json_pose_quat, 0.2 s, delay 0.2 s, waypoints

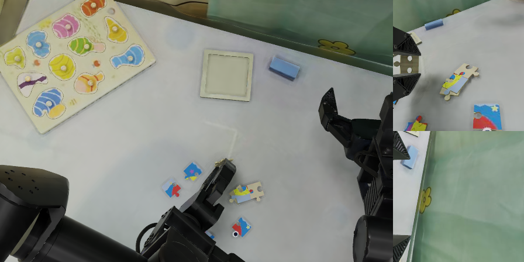R 477 -220 157, 80 12 -59, 16 -99 0, 103. L 287 -15 45, 74 -22 -64, -52 43 -74, 27. Camera 168 13 1033, 18 4 -98, 24 -97 0
{"right": {"position": [0.477, -0.220, 0.157], "rotation": [0.033, -0.889, -0.070, -0.451], "gripper": 0.103}, "left": {"position": [0.287, -0.015, 0.045], "rotation": [0.298, -0.441, 0.791, -0.303], "gripper": 0.027}}

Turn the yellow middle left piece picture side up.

{"left": {"position": [0.299, -0.021, 0.052], "rotation": [0.408, -0.043, 0.895, -0.177], "gripper": 0.012}}
